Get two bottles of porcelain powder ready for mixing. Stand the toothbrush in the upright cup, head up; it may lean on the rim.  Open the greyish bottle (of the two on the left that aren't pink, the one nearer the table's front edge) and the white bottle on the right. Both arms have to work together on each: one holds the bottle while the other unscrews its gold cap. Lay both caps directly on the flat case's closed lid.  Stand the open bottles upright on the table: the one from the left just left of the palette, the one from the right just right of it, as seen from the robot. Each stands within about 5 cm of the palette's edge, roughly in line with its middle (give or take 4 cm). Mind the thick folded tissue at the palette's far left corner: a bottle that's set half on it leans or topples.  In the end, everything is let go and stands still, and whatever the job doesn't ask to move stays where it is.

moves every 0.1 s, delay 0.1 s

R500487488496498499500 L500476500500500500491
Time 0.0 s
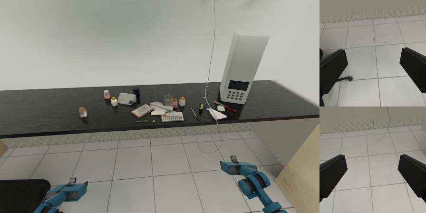C534 R603695392498568574600502501072e613655261 L391707364495568574600501506072e392658233 E500534

R499476474493496499500 L499453499500500500491
R499470471493496499500e536492500 L499444501
R500470471492496498500e542488504 L499444501
R502470471492495497494 L499443501
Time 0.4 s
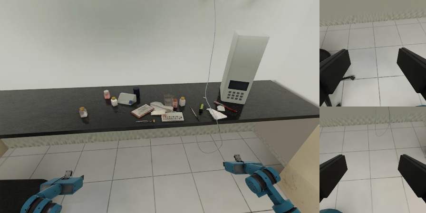C534 R603685382497575566600500506072e621652262 L391689364495568573600501506064e390657236 E500534

R500469472492495498494 L499443501
R499473474492496499495e530468504 L499449503
R500484486496498499500e531469501 L499470501
R503485486495497498500 L499475503500498501500
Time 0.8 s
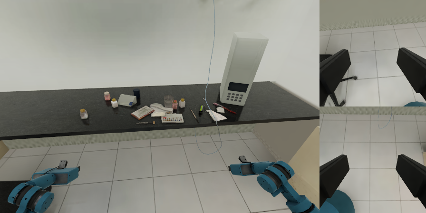C534 R603676372496582558599498511066e632647265 L391671367496568574600501504064e387656245 E500534

R500491488495498499500 L499481499500499500500
R500485487496498499500e521466500 L500473502500499500500e553481502
R500491488496498500500e524466498 L498481497499500500500e550482496
R503485486495497499500 L503473499500499497500
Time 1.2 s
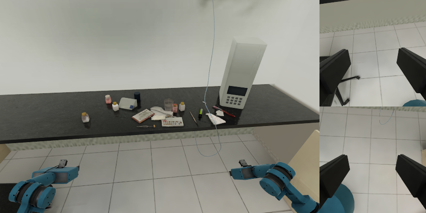C534 R601682366495585552599497515065e637647265 L389673365495568573600503505064e397659246 E500534

R501490487496498499500 L498481497
R499486486495498499500e515475504 L500474501499499497500e620453537
R499492489496498499500e516471501 L505483496500498496500e559462512
R502484487496497499500 L503473501500498498500
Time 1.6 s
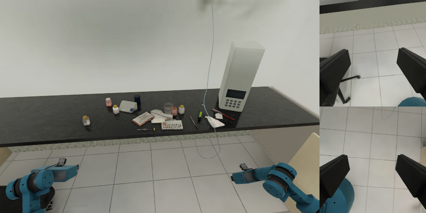C533 R603680363495588547598496519065e644640267 L390666367495568573600502504064e431649256 E500534

R500491487495498499500 L500483495500499500500
R500485486495498499495 L499474501500499500500
R500490487496499500495e511470499 L500484495499500499500
R499486486495498499500e514466502 L499474502500500500500
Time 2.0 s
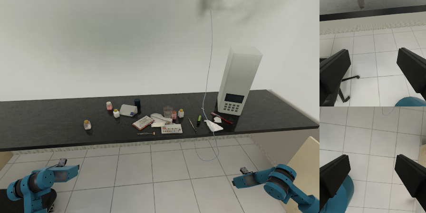C533 R605685358495591541597496522062e648639267 L392667367496568573600501505064e435649257 E500534

R501490488495498498500 L498483496499499500500
R500492493495497499500 L495488498495504502500
R500496490493496499500 L491497496488510504500
R500495492492496499495e509485517 L486493501487512506500e438504531
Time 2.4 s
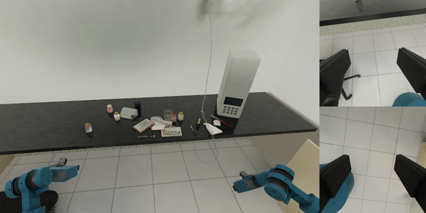C534 R604690354495594534596495526061e650637270 L391669368499572569600503498064e429651262 E500534

R499494492491496499500e510483520 L486493501486512506500e436500531
R501493492492496498500 L484493500486512506500
R500494492492496498500 L486492501487511505500
R500495492492496498500 L487492501487511506500
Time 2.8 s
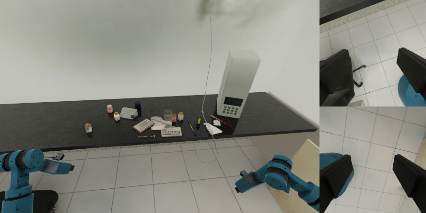C534 R605687351497598522595496532057e652632278 L386667367505586551597507479064e407649276 E500534

R500494492492496499500e506483518 L487493501486511506500
R500494491492496499495e508481518 L487493501486512505500
R502494492492496498495 L487493501487512505500
R500494492491496498495 L487493501487511505500
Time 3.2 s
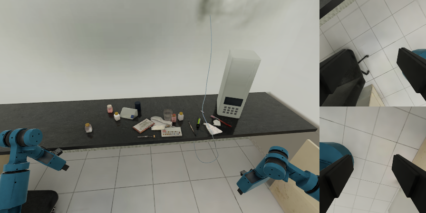C534 R605684347498600510592498539054e653627285 L381664367506595531591508459064e395641290 E500534

R499494492491496498500 L488493501486511505500
R499497495495498499500e503489510 L493496502492506503500
R499500498e505492502 L498499501
R502501498
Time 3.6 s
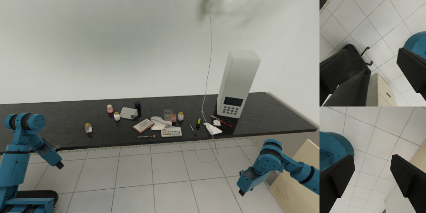C534 R604683345501600500590499544050e652624291 L377662368504599516585506448064e388633298 E500534

R501502498
R500502498
R500501498
R500501498
R500502498
R499502498
R500501498
R500501498
R500502498
R500502498
R500501498
hold
B504498500
B509496501
B513494503
B517492503
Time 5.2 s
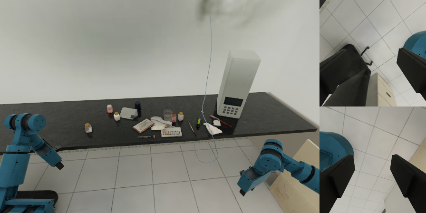C534 R605682346501600500590499543050e653623292 L377662368504599516585505448064e389633299 E500534

B518491504
B518491504
B518491504
B518492504
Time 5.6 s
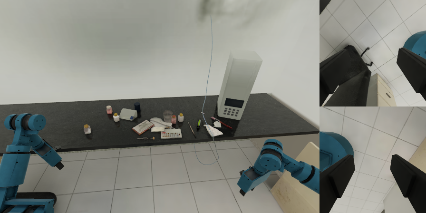C534 R604686344501600500590499543050e651627290 L376666366504599516585505448064e387637297 E500534

B518492504
B518492504
B518492504
B518492504
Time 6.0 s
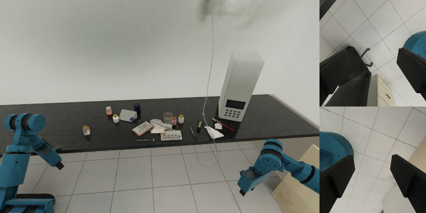C534 R605683346501600500590499544050e653624293 L377663367503599516585505448064e389634297 E500534

B518491504
B518491504
B518491504
B518492504
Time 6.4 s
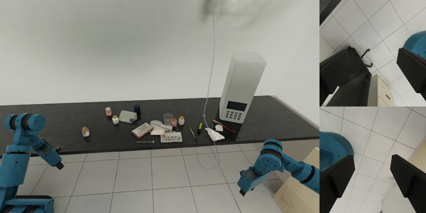C534 R607684345501600500590499544050e656625292 L379663365503599516585505448064e391634296 E500534

B518492504
B517492504
B517492504
B517491504
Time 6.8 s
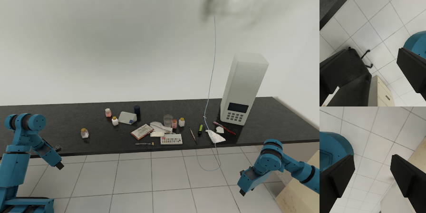C534 R603683346501600500590499544050e652623293 L376662367504599516585505448064e387633298 E500534

B518491504
B518491504
B518491504
B518492504
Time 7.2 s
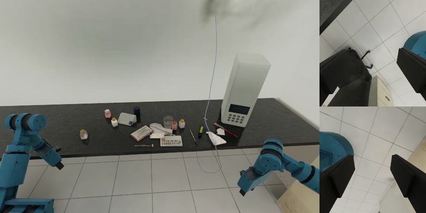C534 R605684345501600500590499544050e653624291 L377663365503599516585505448064e389634296 E500534

B518492504
B518492504
B518492504
B518491504
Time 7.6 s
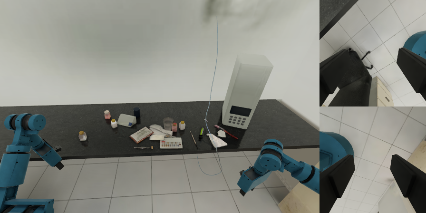C533 R604683346501600500590499544050e652624292 L376663367504599516585505448064e387634297 E500534

B518491504
B518491504
B518492504
B518492505
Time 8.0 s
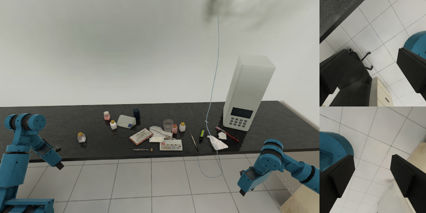C534 R606681344501600500590499543050e654622290 L378661366504599516585505448064e389632296 E500534

B518492504
B518492504
B518491504
B517491504
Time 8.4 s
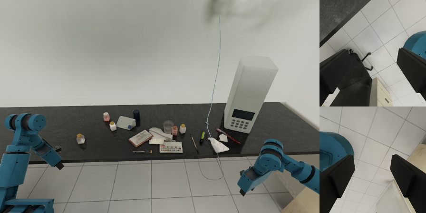C534 R603681343501600500589499545050e652622290 L375661361503599516586505449064e388632292 E500534

B517491504
B517491504
B518492504
B518492504
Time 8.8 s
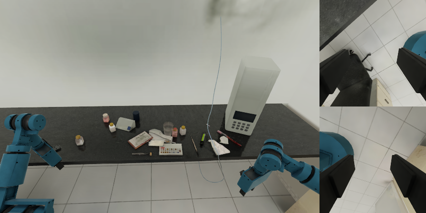C534 R605686344501600500590499544050e654626290 L377665363503599516586505449064e389636294 E500534

B518492504
B518492505
B518491504
B518491504
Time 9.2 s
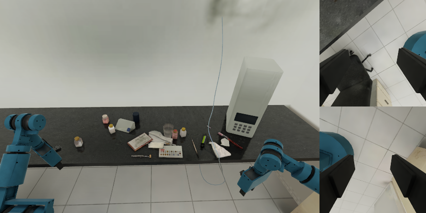C534 R604683344501600500590499544050e652624290 L376663365504599516585505448064e388634296 E500534

B518491504
B518491504
B518492504
B518492504
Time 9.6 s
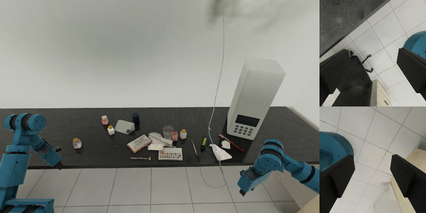C533 R603682347501600500590499544050e651622293 L375661367503599516585505448064e387632298 E500534

B518492504
B518492504
B517491504
B517491504
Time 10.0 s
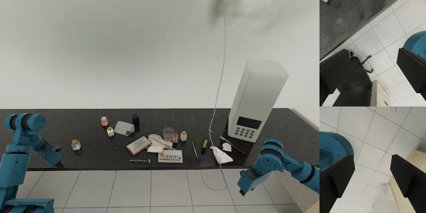C534 R604682345501600500590499544050e652622292 L376661366503599516585505448064e388632296 E500534

B517491504
B518492504
B518492504
B518492504
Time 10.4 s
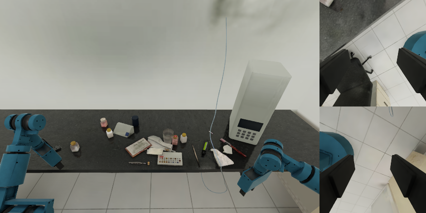C534 R606681343501600500589499545050e654622290 L378661362503599516586505449064e390632293 E500534

B518491504
B518491504
B518491504
B518491504
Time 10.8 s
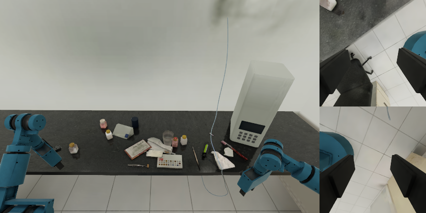C534 R605684344501600500589499545050e653625291 L377664363503599516586505449064e389635293 E500534

B518492504
B518492504
B518492504
B517492504
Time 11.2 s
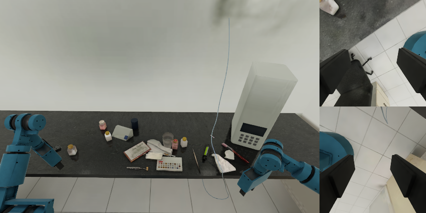C534 R605684345501600500590499544050e653624291 L377663365503599516585505448064e389634296 E500534

B517491505
B517491504
B518491504
B518491504
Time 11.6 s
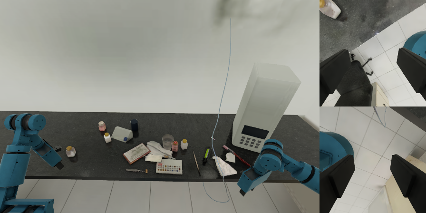C533 R604682345501600500590499544050e652623291 L376662366504599516585505448064e388633297 E500534

B518492504
B518492504
B518492504
B518491504
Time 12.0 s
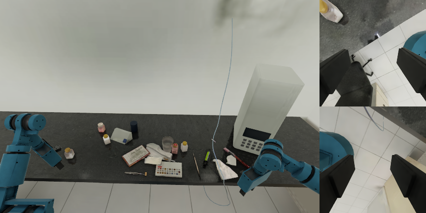C534 R604682342501600500589499545050e653623289 L376662360503599516586505449064e389633291 E500534

B518491504
B518491504
B518491505
B517492504
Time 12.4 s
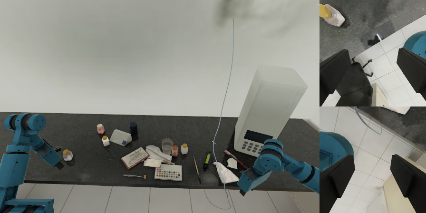C533 R604684348501600500590499544050e652624294 L376663369504599516585505448064e388634300 E500534

B517492504
B517492504
B518491504
B518491504
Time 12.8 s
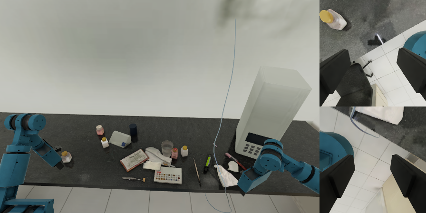C533 R603681349501600500590499544050e651622295 L375661369503599516585505448064e387632300 E500534

B518491504
B518491504
B518492504
B518492504
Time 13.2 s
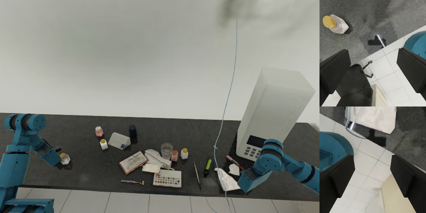C534 R603682344501600500590499544050e651623290 L375662365504599516585505448064e387633296 E500534

B518492504
B518491504
B517491504
B517491504
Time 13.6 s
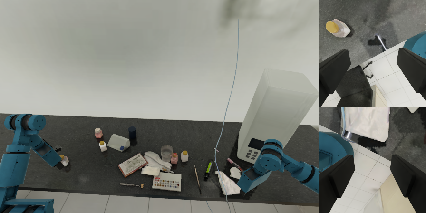C534 R606688346501600500589499545050e655629293 L378668364503599516586505449064e391639295 E500534

B517491504
B518492504
B518492504
B518492504
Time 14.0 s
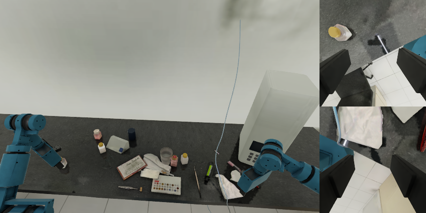C533 R608683348501600500590499543050e656624293 L380663370504599516585505447064e391634301 E500534

B518491504
B518491504
B518491504
B518491504
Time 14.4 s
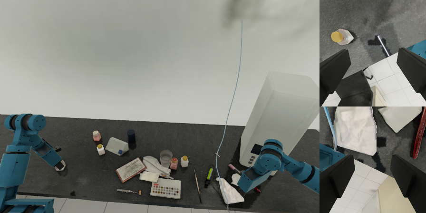C533 R605682347501600500590499544050e653623293 L377662367503599516585505448064e389633298 E500534

B518491504
B517492505
B517492505
B517492504
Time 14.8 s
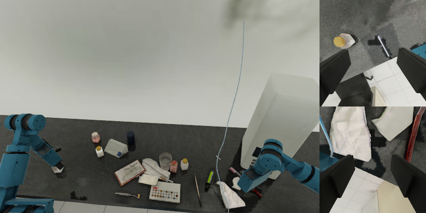C534 R601684343501600500590499543050e649625289 L374664366504599516585505447064e385635296 E500534

B518491504
B518491504
B518491504
B518491504
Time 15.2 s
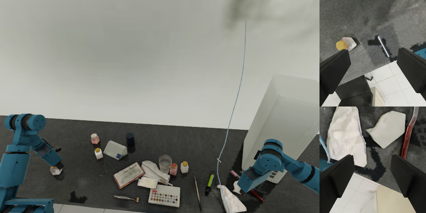C534 R606684346501600500590499544050e654625292 L378664365503599516586505448064e390635296 E500534

B518491504
B518491504
B518492504
B517492504
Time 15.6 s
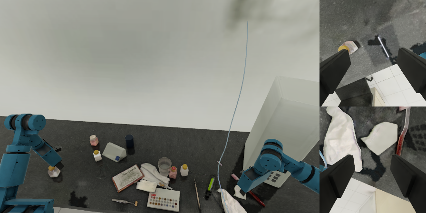C534 R604678346501600500590499544050e652619292 L376658366504599516585505448064e388629297 E500534

B517492504
B513493503
B508495502
B505497501
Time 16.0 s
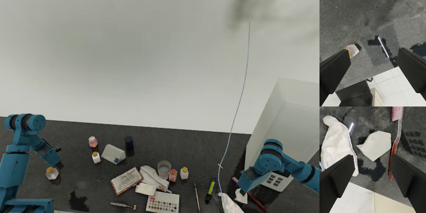C534 R604684345501600500590499543050e651625290 L376664368504599516585505447064e387635299 E500534

hold
hold
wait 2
L493502502499501501500e495497502
L476508507496504502500e482491505
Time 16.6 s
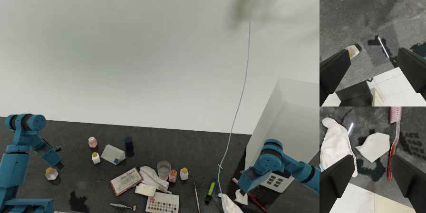C534 R604684345501600500590499543050e651625290 L376664368504599515584505447064e386634299 E500534

L455515509493507504500e468484508
L439517507492507504500e459479508
L434517502492506503500e458476507
L441513498493504502500e464478505
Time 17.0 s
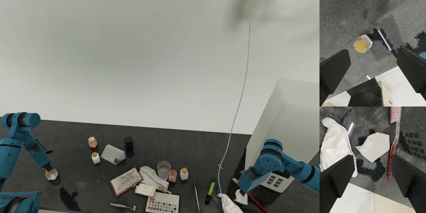C534 R604684345501600500590499543050e651625290 L357671370500600505578503438064e374628301 E500534

L461507497496502501500e476484503
L484501498e490493501
L497499499
hold
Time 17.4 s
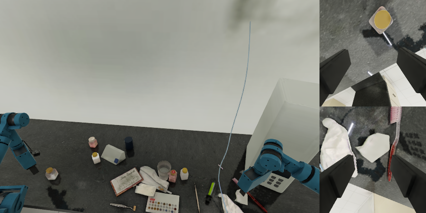C534 R604684345501600500590499543050e651625290 L343674369499600500577501436064e365623302 E500534

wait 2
L511501507e503497504
L532503518e509494510
L537502518e510493511
L519501509e505496506
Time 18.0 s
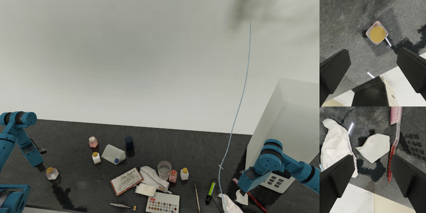C534 R604684345501600500590499543050e651625290 L351675373499600500577501436064e367622304 E500534

L504500502
hold
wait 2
R501501501e504496500
R505505505501498500500e513485503
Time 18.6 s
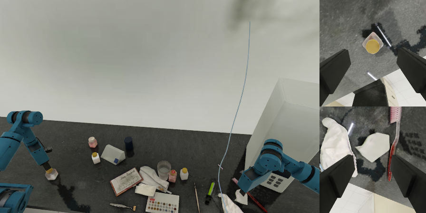C534 R603684345501600500590499543050e652624291 L354675375500600500576500435064e368622305 E500534

R513510507e523472504
R523514505e528464504
R529516501500502499500e528463501
R530514498500503499500e523468499
